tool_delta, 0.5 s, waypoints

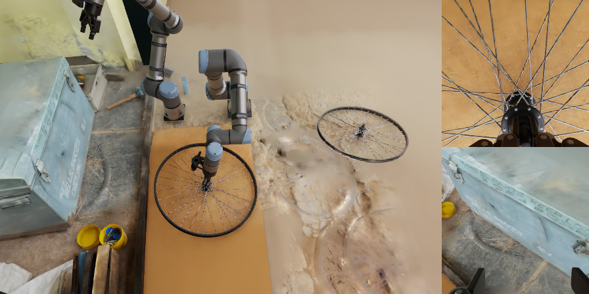R -719 805 1348, -46 78 -42, -67 -1 74, 88. L -171 1404 852, -22 97 5, 32 2 95, 13. Camera 1517, -5 79 61, 100 7 0

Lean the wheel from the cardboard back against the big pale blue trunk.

R500500500 L565499346501498506487
